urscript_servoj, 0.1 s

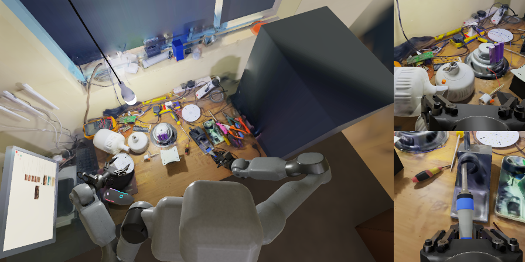R joints 23 38 -109 116 83 -2 24, 396 -86 42, 42 45 -78, 73 -68 0, 25. L joints 97 -68 -89 -115 -5 30 72, 287 453 197, 74 -30 -61, -37 -93 1, 89. Camera 64 10 1311, 36 1 -93, 5 -100 0
servoj([0.4041, 0.6674, -1.8940, 2.0166, 1.4455, -0.0418, 0.4153]) # right
rq_move(183) # right
servoj([1.7008, -1.1872, -1.5488, -2.0088, -0.0811, 0.5240, 1.2580]) # left
rq_move(0) # left

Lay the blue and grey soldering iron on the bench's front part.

servoj([0.4409, 0.5891, -1.9418, 2.0712, 1.4193, -0.0771, 0.4078]) # right
rq_move(255) # right
